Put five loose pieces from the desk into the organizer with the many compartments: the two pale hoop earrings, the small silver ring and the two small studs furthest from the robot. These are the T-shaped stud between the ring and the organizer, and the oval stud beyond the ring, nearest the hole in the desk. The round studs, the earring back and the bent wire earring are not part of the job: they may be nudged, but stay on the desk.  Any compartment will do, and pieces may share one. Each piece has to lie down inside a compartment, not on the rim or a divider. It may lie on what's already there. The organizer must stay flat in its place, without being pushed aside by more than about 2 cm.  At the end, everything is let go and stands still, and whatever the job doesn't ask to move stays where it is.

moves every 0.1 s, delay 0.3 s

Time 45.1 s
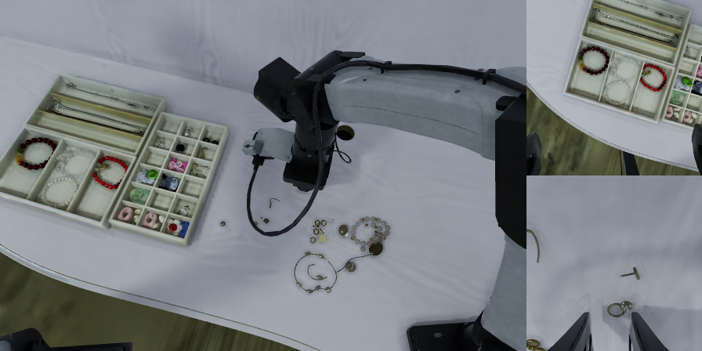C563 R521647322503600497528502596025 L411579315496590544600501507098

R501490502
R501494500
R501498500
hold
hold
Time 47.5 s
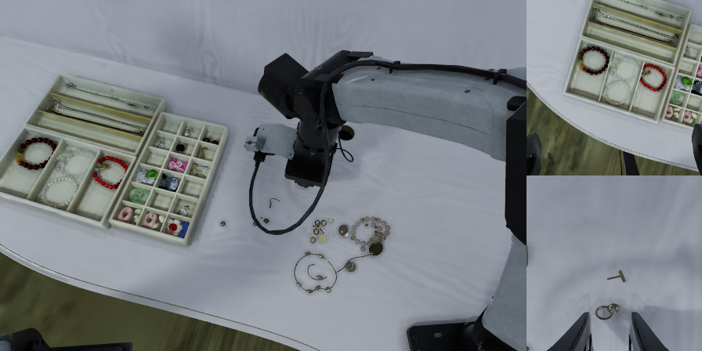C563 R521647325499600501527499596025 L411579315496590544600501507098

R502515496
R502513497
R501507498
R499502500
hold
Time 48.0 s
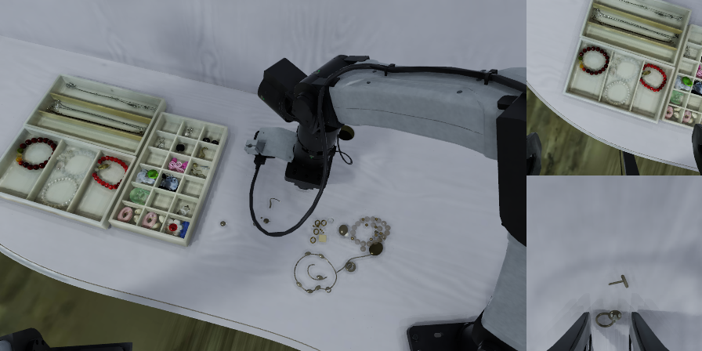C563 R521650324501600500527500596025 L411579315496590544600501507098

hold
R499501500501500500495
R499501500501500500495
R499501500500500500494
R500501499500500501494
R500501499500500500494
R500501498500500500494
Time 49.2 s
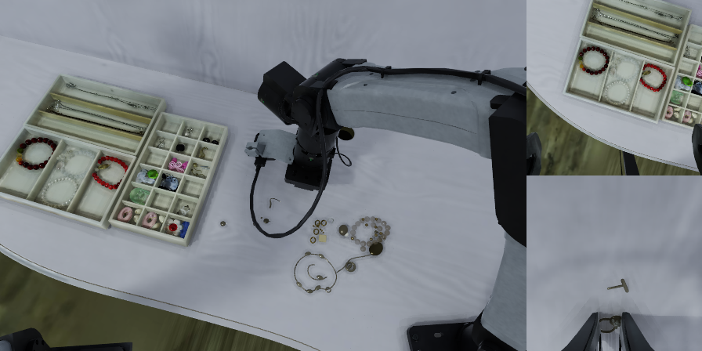C563 R521650324501600500527500596014 L411579315496590544600501507098

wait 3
R501493499
R501486499
R497475499500500502500
R492463498500500503500
R479453498501500506500
R468447497502500508500
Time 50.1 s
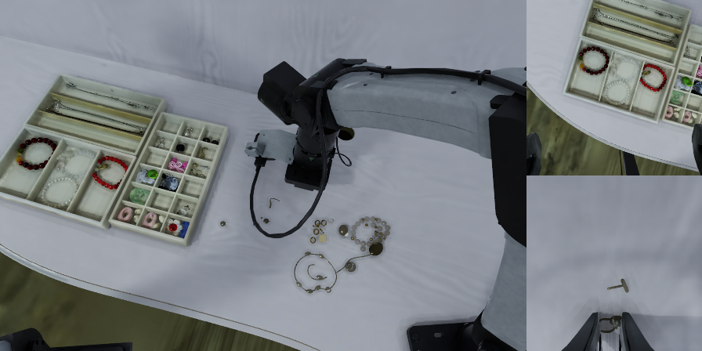C563 R522650324501600500527500596014 L411579315496590544600501507098

R459453492502500508500
R455463488501501507500
R460473487500502506500
R461484488498502504500
R461493489498503504500
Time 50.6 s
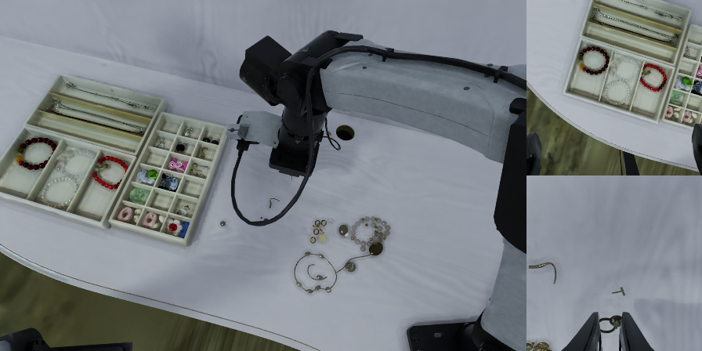C563 R512639326495600503525498597014 L411579315496590544600501507098

R461495491498503503500
R459493490499502504500
R455490492499502505500
R459490492499502505500
R459492491499502506500
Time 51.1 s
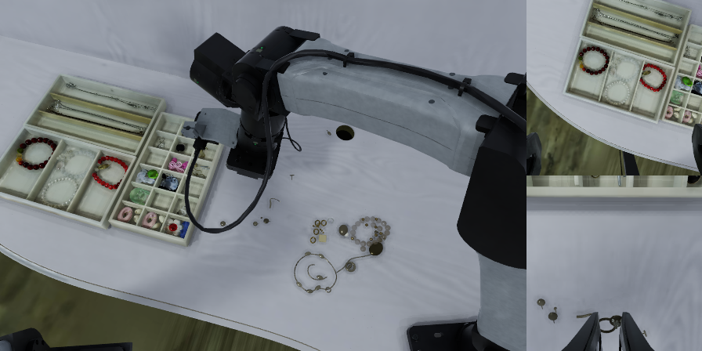C563 R495635323490599505525498597014 L411579315496590544600501507098

R462495490499502505500
R469495492499502504500
R472499492499502504500
R478501493499502504500
R480502494499502504500
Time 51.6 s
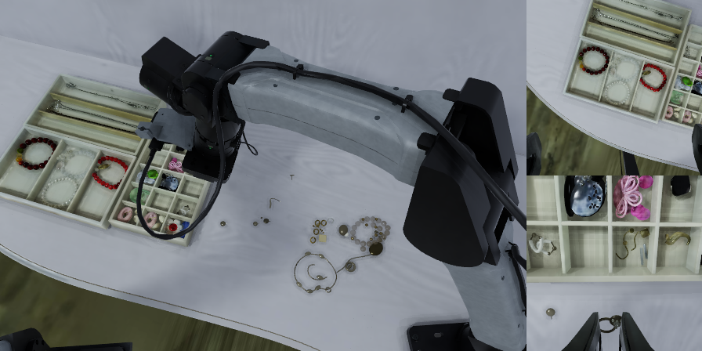C563 R479634322483598506525498597014 L411579315496590544600501507098

R483499496499501504500
R485499497500501504500
R487500498500501504500
R488501498500501503500
R490502498
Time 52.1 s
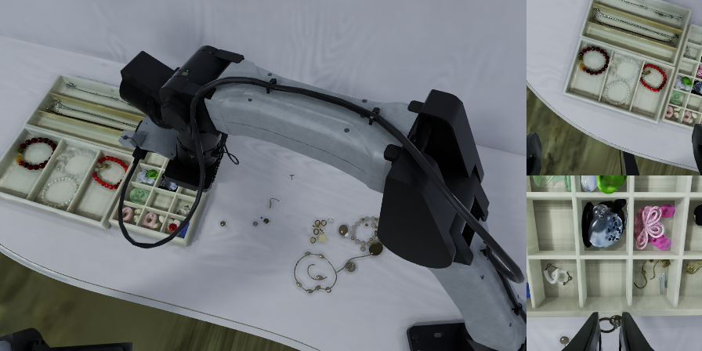C563 R474638320483598505526499596014 L411579315496590544600501507098

R492504497
R492503498
R492502498501500503500
R494504497
R494502496
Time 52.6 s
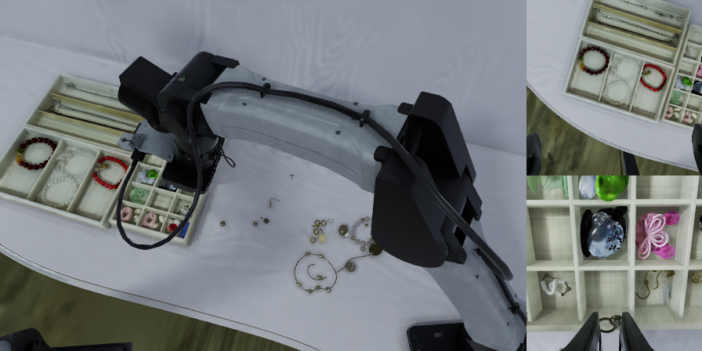C563 R472640320483598505527500596014 L411579315496590544600501507098

R493497497
R492494498500500503500
R494494498
R494494497
R494494497
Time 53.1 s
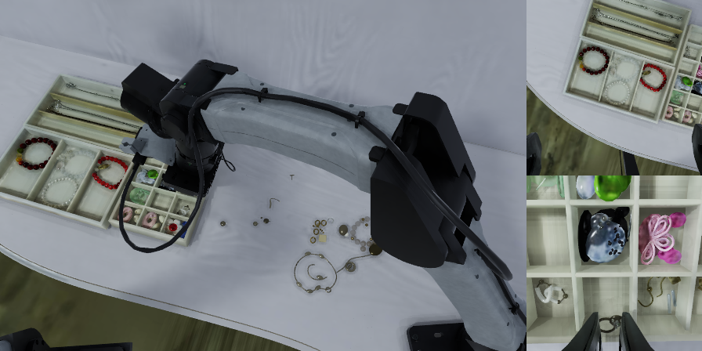C563 R472642320482598505527499596014 L411579315496590544600501507098

R494494498
R496494500
R497495501
R499497501
R500498501
hold
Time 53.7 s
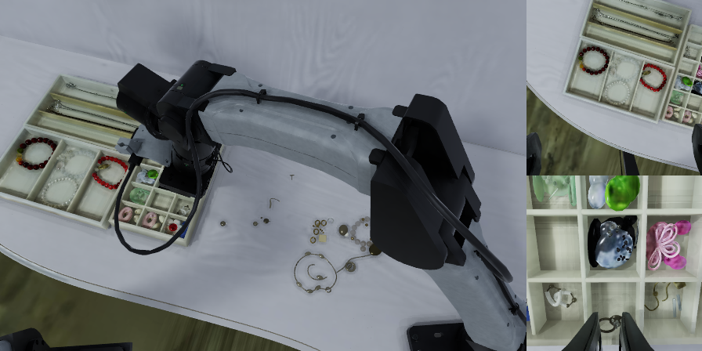C563 R471642319481598505527500596014 L411579315496590544600501507098

hold
R500502501
R501504501
R501508501
R501510501
R502511500
R503512499
R503513499
R504513499
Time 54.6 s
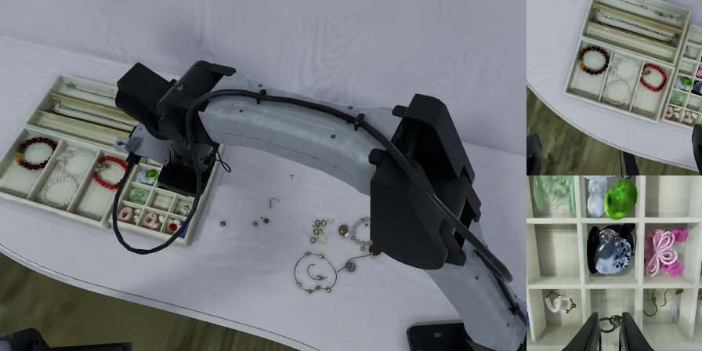C563 R470642320479598506527500596014 L411579315496590544600501507098

R504512499
R504511499500500498514
R505511498499500498506
R505509499
R504508499
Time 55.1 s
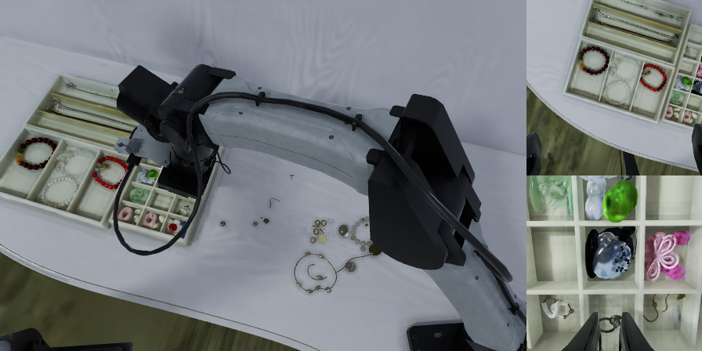C563 R469643320478597506527500596017 L411579315496590544600501507098

R504508499
R504508499
R504508499
R503506499
R502504500
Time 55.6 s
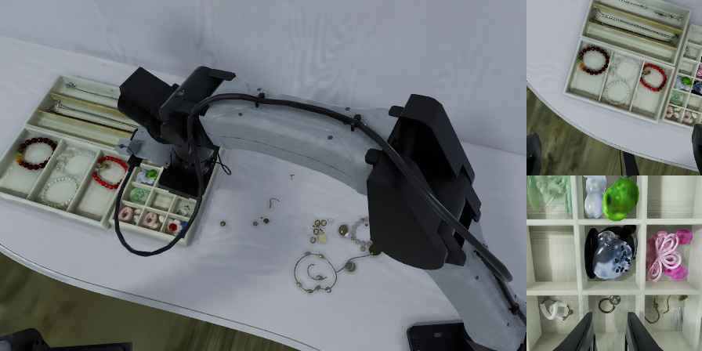C563 R470644320479598506527500596021 L411579315496590544600501507098

R501503500
R501503500
hold
hold
R501491500
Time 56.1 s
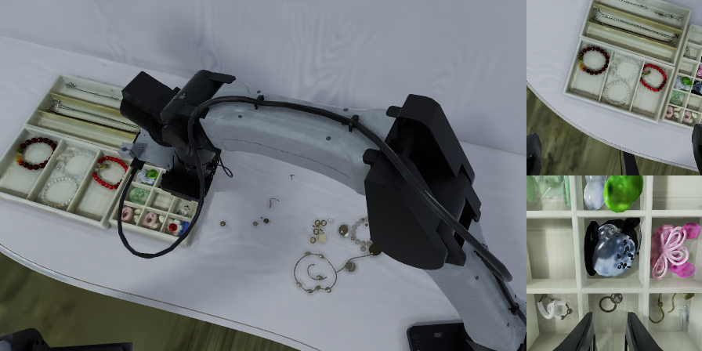C563 R470645319480598505527500596021 L411579315496590544600501507098

R501481500
R500469500
R499459501
R512463501500500498500
R526472501498500494500
R542485500497500491500
R550483505498500492500
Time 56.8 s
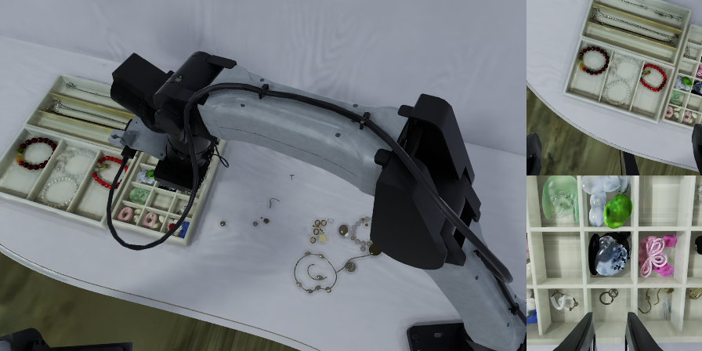C563 R468637320477597507527499596021 L411579315496590544600501507098

R544481507500500495500
R541478508501499497500
R539481508502498498500
R542486507502498497500
R543489511502498498500
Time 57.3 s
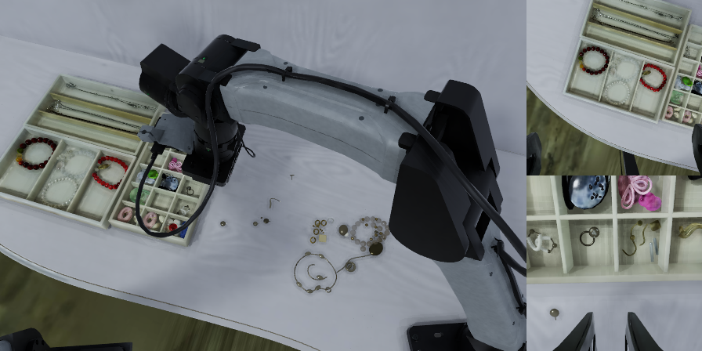C563 R482637321488599501529502596021 L411579315496590544600501507098

R542490513503498498500
R538490513504497499500
R535492512504497498500
R530493510504497498500
R526493509504497498500
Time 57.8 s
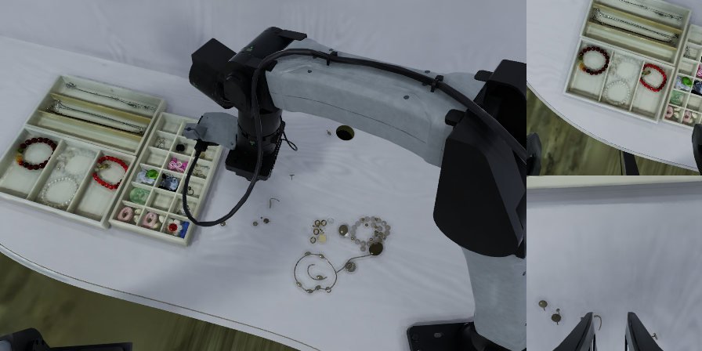C563 R500639323495600497529504596021 L411579315496590544600501507098

R519491508504497499500
R515491507504498500500
R512491507504498501500
R512492506503498500500
R511491506503498500500
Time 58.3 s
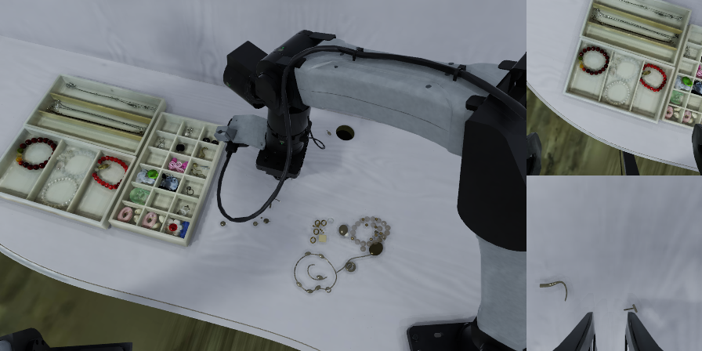C563 R510643325501600497528503596021 L411579315496590544600501507098

R509490506504499500500
R508492504503499500500
R507493504503499501500
R507494504504499501500
R506492504504499501500
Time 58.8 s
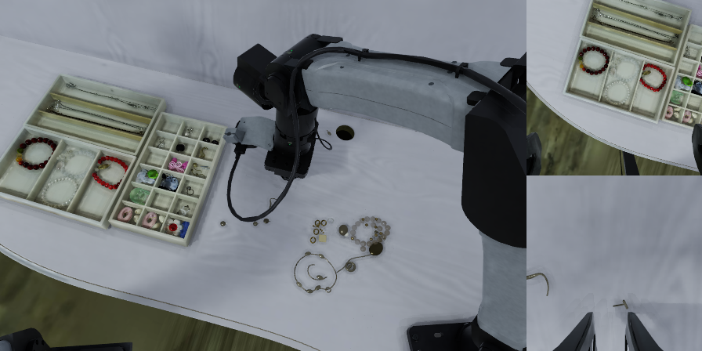C563 R514645326502600496528503596021 L411579315496590544600501507098

R504488504504499501500
R502485506504499502500
R502484505504499502500
R502484505503499502500
R503484504503499501500
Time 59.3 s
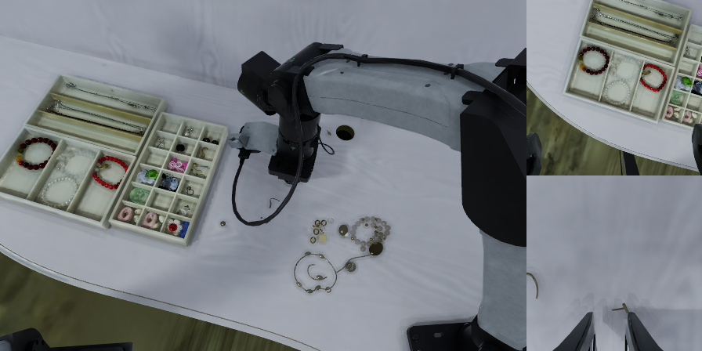C563 R515648326503600496527503596021 L411579315496590544600501507098

R503486503503499501500
R502490501
R502496499
R502501498
R502502498
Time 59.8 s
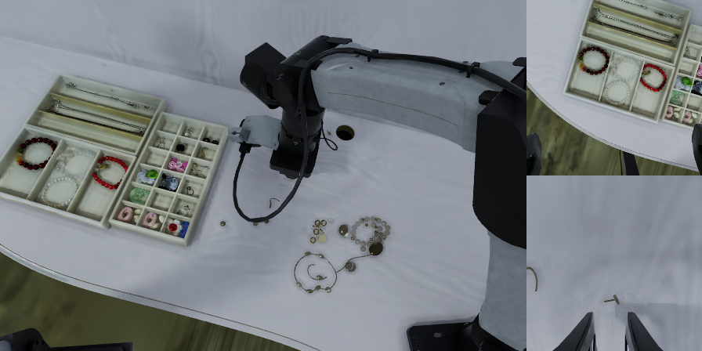C563 R515644327500600500527500596021 L411579315496590544600501507098

R501502499
hold
hold
hold
hold
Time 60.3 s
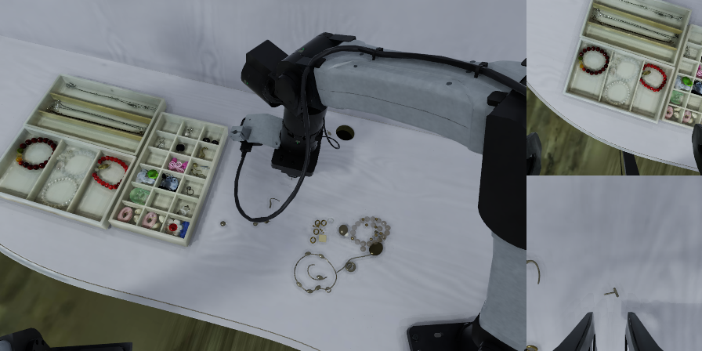C563 R516643327501600500526500597021 L411579315496590544600501507098

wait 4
R499506500
R500511500
R500511500
R500515500
R500516500
R499516501
R499516501
R499516501
R500514500
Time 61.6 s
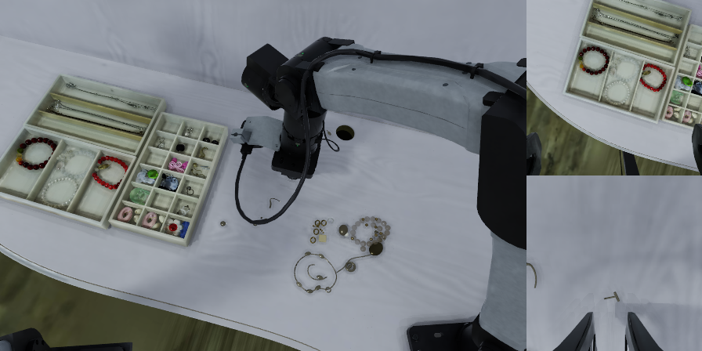C563 R516645327501600500526500597021 L411579315496590544600501507098

R500514500
R500513500
R500512500
R500510500
R500509500
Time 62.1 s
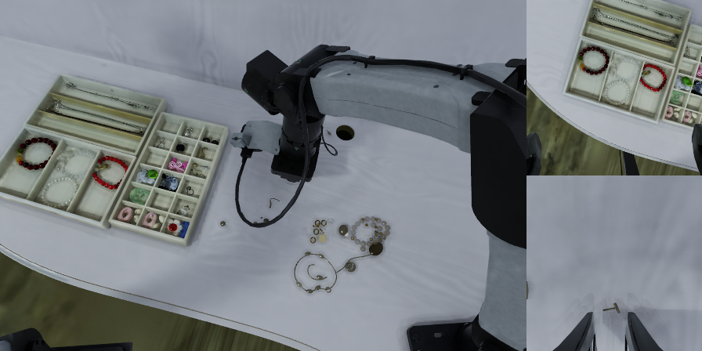C563 R516648327501600500526500597021 L411579315496590544600501507098

R500508500
R500508500
R501507499
R500504500
R500501500
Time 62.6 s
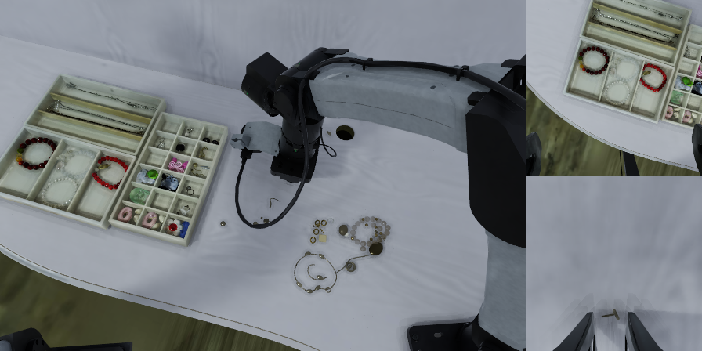C563 R516649327501600500526500597021 L411579315496590544600501507098

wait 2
R500501500500501500495
R500501500500501500495
R500501500500501500494
R500501500500500500494
R500501499499500500494
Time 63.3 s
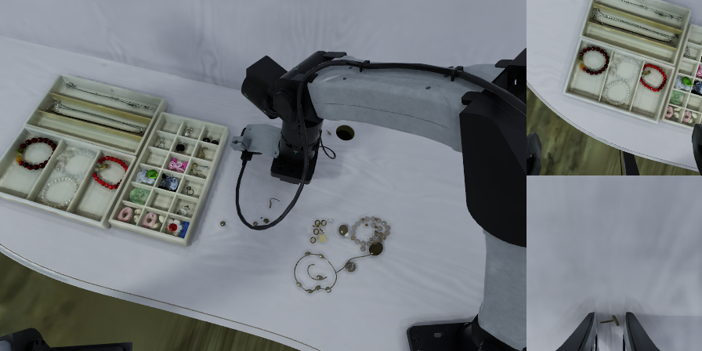C563 R516650327501600500526500597017 L411579315496590544600501507098

R500501499499500500495
R500501499499500500495
R501501499499500500495
R501501499499500500495
R500501499499500500507
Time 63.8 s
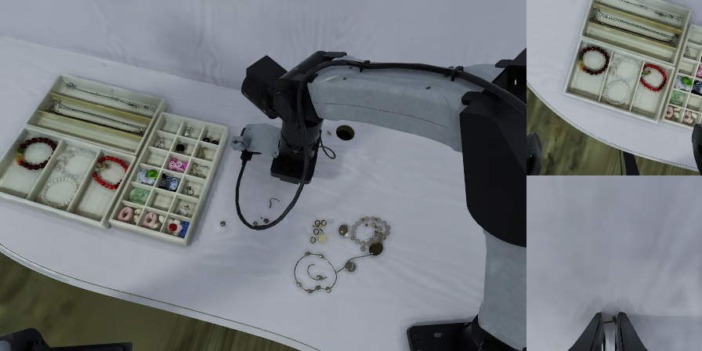C563 R516650327501600500526500597010 L411579315496590544600501507098

hold
hold
hold
R500493499
R500486499
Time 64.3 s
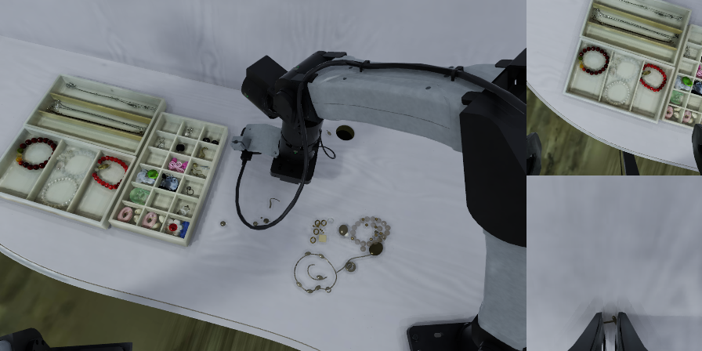C563 R516650327501600500526500597010 L411579315496590544600501507098

R496474499500500502500
R491462499501500504500
R476453496502500507500
R463448492503500509500
R454453489503500509500
R450463484503500509500
R454474483501501507500
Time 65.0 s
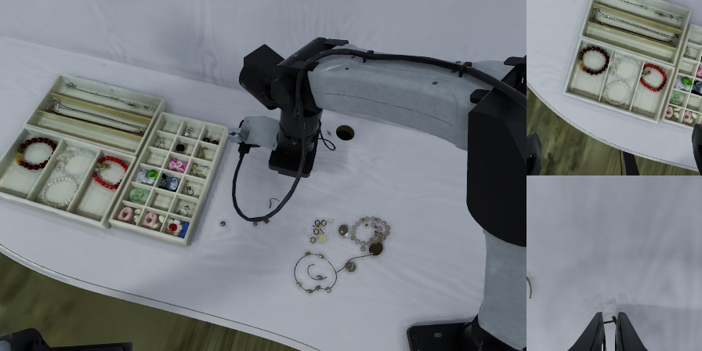C563 R514645328500600500527501596010 L411579315496590544600501507098

R457486484500502505500
R456491486499502505500
R455491487500501505500
R453489487500501507500
R454489487501501507500
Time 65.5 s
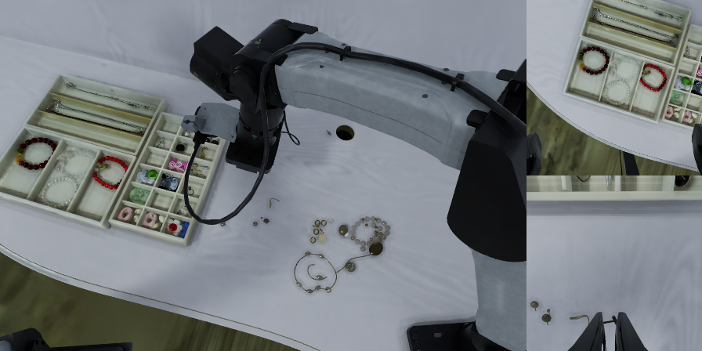C563 R495635325490599504526499597010 L411579315496590544600501507098

R461490488501501507500
R467495488501501506500
R471497490501501506500
R472498493501501506500
R476495495502500506500
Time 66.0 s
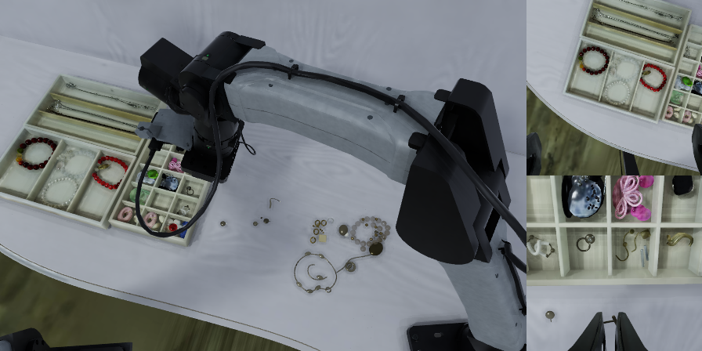C563 R479635322485599505526499596010 L411579315496590544600501507098

R480496497502500506500
R484496497502500505500
R485498498502500505500
R487500497501499504500
R489502496501499504500
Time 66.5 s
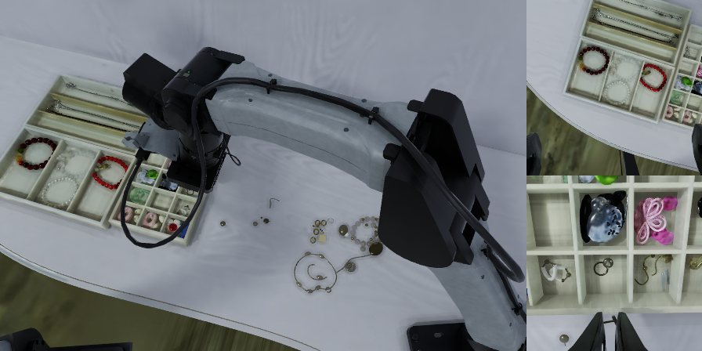C563 R475638320484599505527500596010 L411579315496590544600501507098

R490504495501499503500
R491503495501499503500
R490500496501499504500
R490498496501499504500
R490496495501499503500
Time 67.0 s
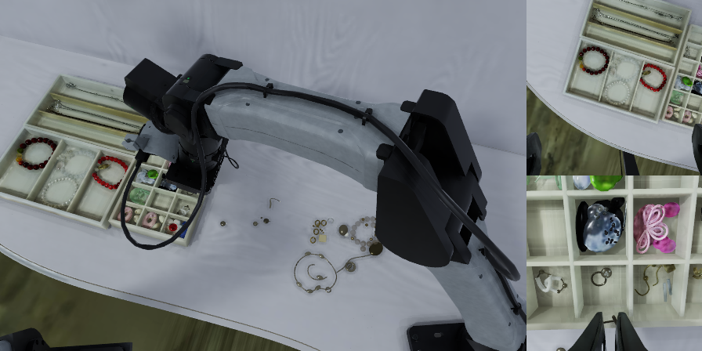C563 R474641320483598505528500596010 L411579315496590544600501507098

R490494496501499503500
R490493496501499503500
R490493496501499503500
R490492496501499504500
R490492497501499504500
R492493499501499503500
R495493500
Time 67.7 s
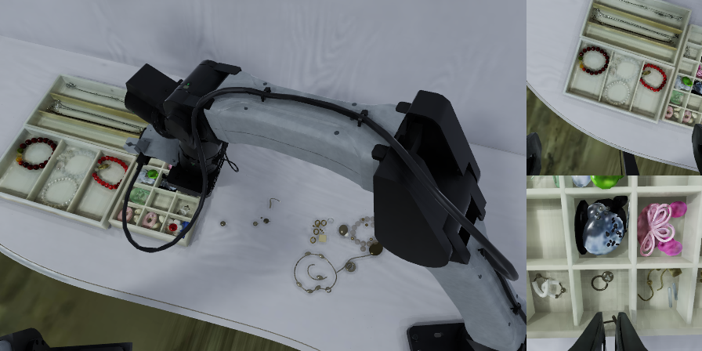C563 R473643319483598505528500596010 L411579315496590544600501507098

R497494501
R499497500
hold
hold
hold
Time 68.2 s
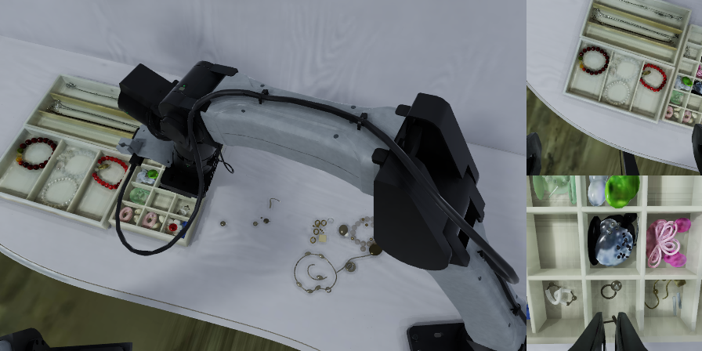C563 R471642319480598505527500596010 L411579315496590544600501507098

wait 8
R501502500
R500504500
R500507500
R500510500
R501510499
R502512499
R502513499
R502512499
R503512499
R503511499500500499514
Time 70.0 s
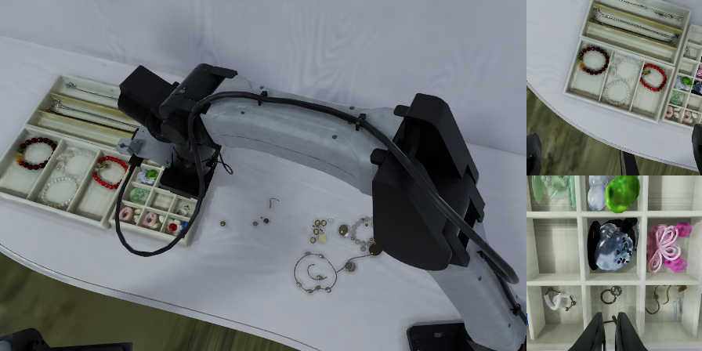C563 R471642319479598506527500596010 L411579315496590544600501507098

R503510499500500499505
R503508499
R502506499
R502506499
R502504499
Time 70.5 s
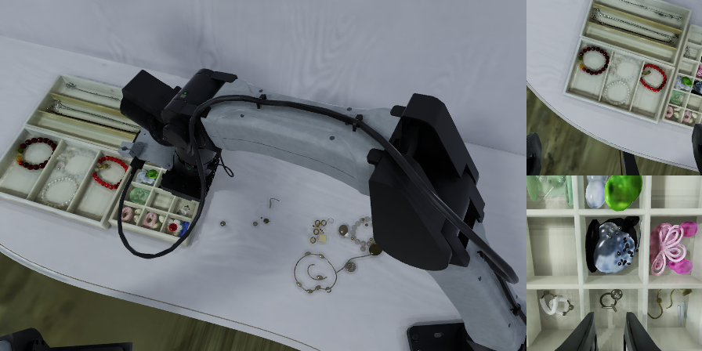C563 R471644319479598506527500596017 L411579315496590544600501507098

R501502500
hold
hold
hold
hold
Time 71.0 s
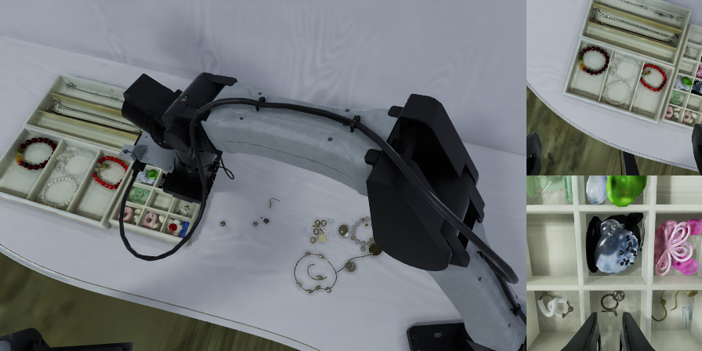C563 R471645319480598506527500596015 L411579315496590544600501507098

R501491500
R501481500
R501468500
R500458501
R512461504501503502505
R526469507501505503505
R540478512502507505500
R542480520504509509500
R534482526506509511500
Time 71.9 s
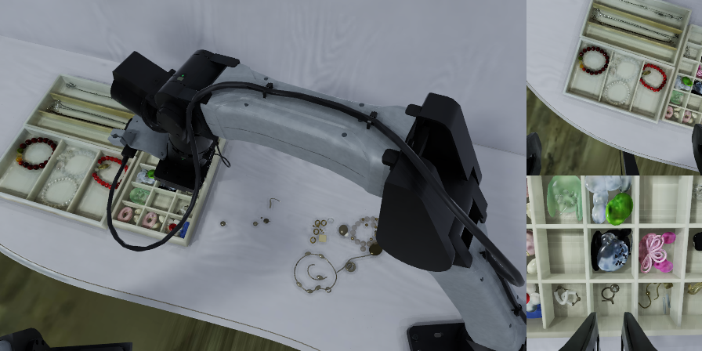C563 R471636319478597507527499596018 L411579315496590544600501507098

R528486527507508513500
R525490525507506513500
R530494524507506513500
R518491521506504511500
R517490522507503511500
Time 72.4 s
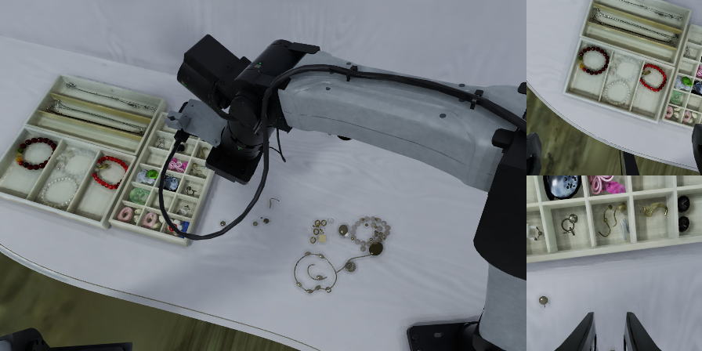C563 R489633323475596512538498593019 L411579315496590544600501507098

R519491523507503512500
R530496522506504512500
R522493520506503510500
R520491522507503510500
R520491522508502511500
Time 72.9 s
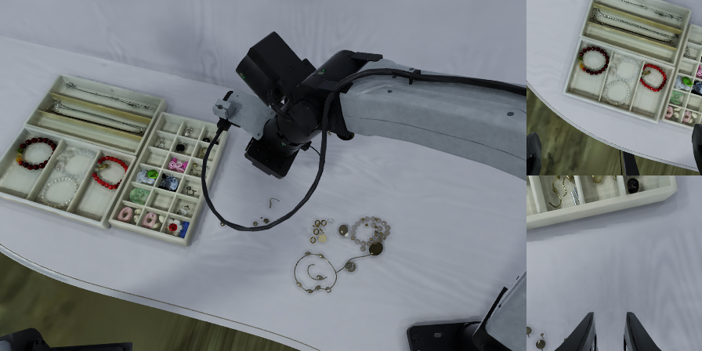C563 R502634328468593518546498589019 L411579315496590544600501507098

R529495522507503511500
R522493520506503509500
R521492521507502510500
R522493521508502511500
R530495521508503512500
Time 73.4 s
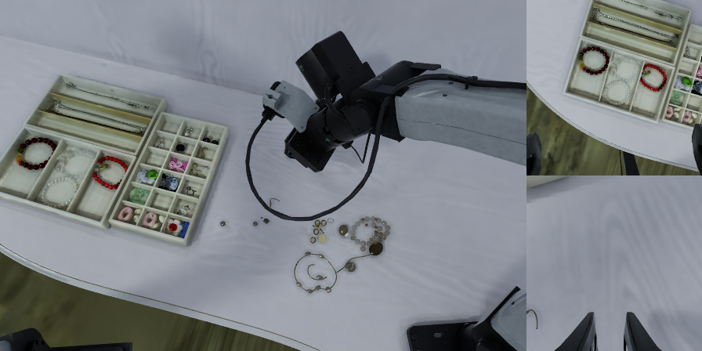C563 R516636334463589525554499584019 L411579315496590544600501507098

R534497525509505512500
R528496524510504512500
R520496521510502511500
R510493517509500509500
R507493516508499508500
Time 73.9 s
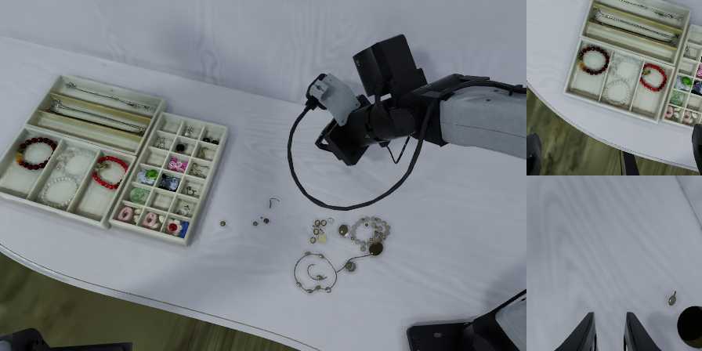C563 R530639340457584533562501578019 L411579315496590544600501507098

R506495514507499507500
R508498512506499506500
R507500510505499504500
R505500509504499504500
R502500508504498503500
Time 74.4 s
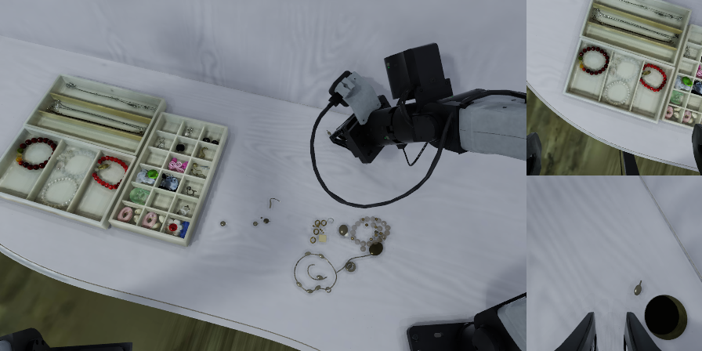C563 R536640344453579539565501576019 L411579315496590544600501507098

R503502507503498503500
R503505506502498502500
R505508506
R504509505
R503507504
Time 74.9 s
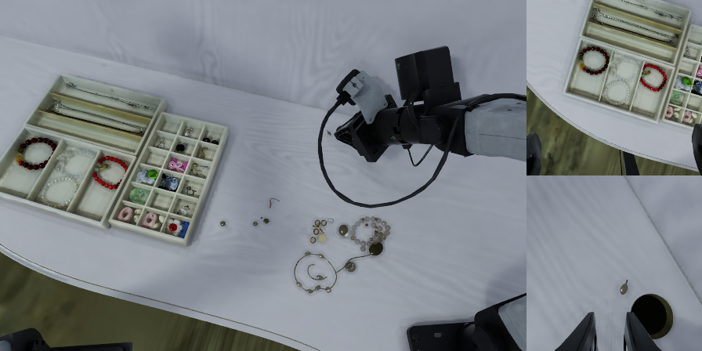C563 R538640345451576542566501575019 L411579315496590544600501507098

R501504504
R500502504
R500502504
R501503503
R501502503
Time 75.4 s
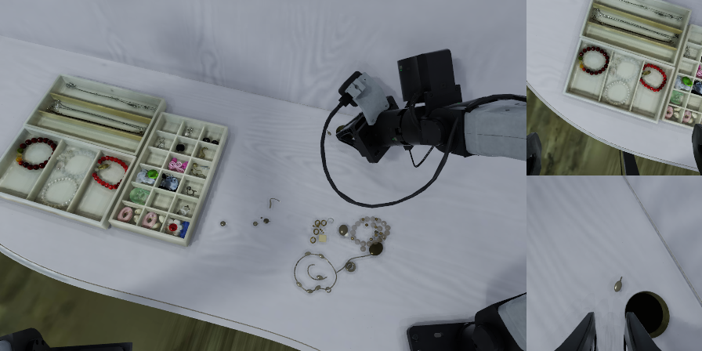C563 R539642346451576542566500576019 L411579315496590544600501507098

R500500502
hold
hold
hold
hold
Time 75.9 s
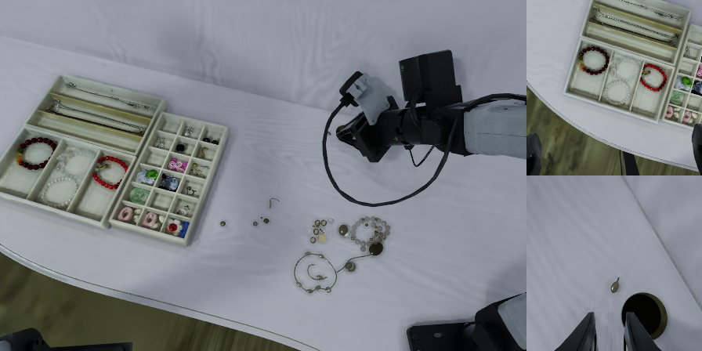C563 R539643347450576542565501576019 L411579315496590544600501507098

hold
R496504505
R492508509
R492507509
R492503511
R491500512
R491499511
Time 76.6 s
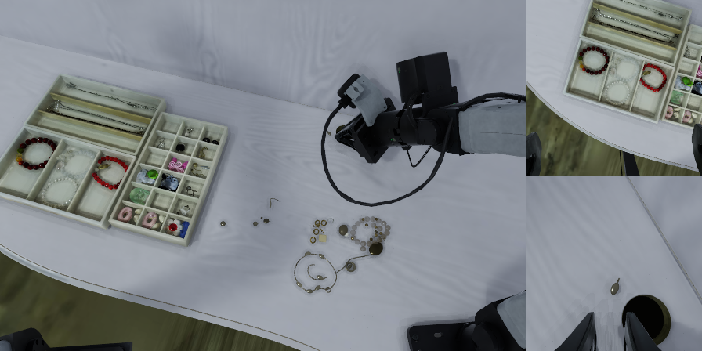C563 R539646347450576541564502576019 L411579315496590544600501507098

R492501509
R493501508
R494501507
R494501507
R495501506
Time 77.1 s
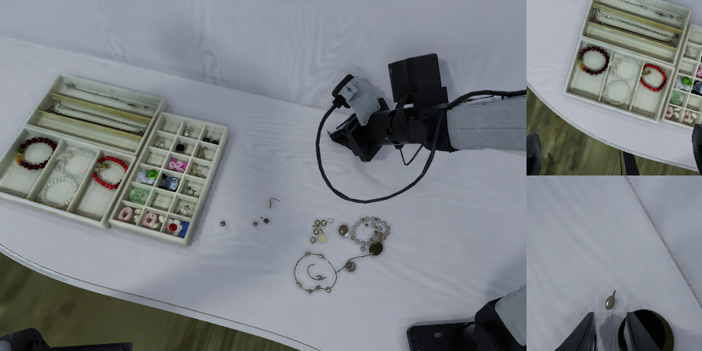C563 R537648350449576541564502577019 L411579315496590544600501507098

R495501506
R496501505
R496501504
R497501503
R497501502
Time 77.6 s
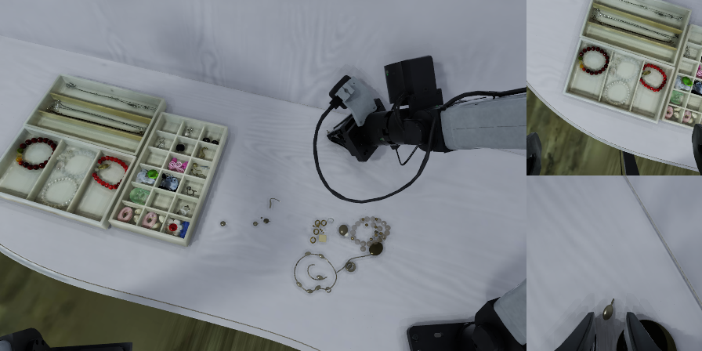C563 R536650351449575541564501577019 L411579315496590544600501507098

R498501501
R498501501
R498501501
hold
hold
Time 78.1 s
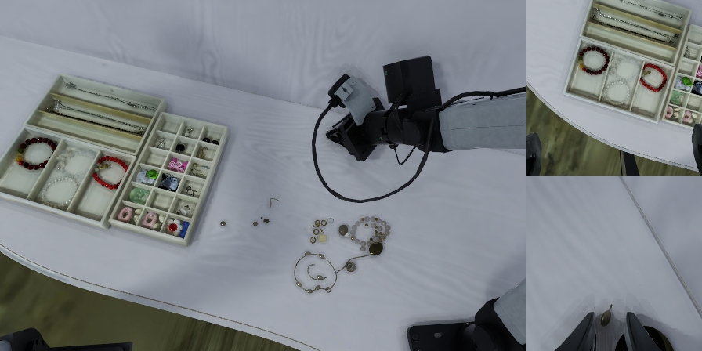C563 R536650351449575542564501577019 L411579315496590544600501507098

hold
hold
hold
hold
hold
